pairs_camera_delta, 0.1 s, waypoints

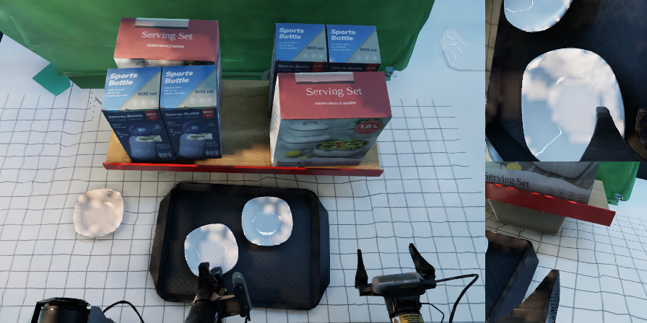R 302 194 805, -2 -75 66, 98 -16 -15, 100. L -55 270 893, 16 -27 95, 22 95 23, 24. Camera 964, 0 -44 -90

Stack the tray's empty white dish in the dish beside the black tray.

L: position x=-3 y=+0 z=+13 rotation rx=-0.8 ry=-0.5 rz=+0.0 grip=-1
